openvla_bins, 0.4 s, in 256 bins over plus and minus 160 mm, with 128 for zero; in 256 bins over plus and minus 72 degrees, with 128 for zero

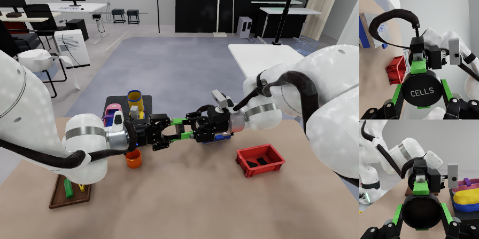R 2 34 675, -96 15 -21, -26 -59 76, 65. L -1 33 673, 97 -15 21, 1 -79 -61, 65. Camera 599, 1 -79 -61

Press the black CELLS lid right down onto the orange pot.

128 128 128 128 128 128 254 128 128 128 128 128 128 72
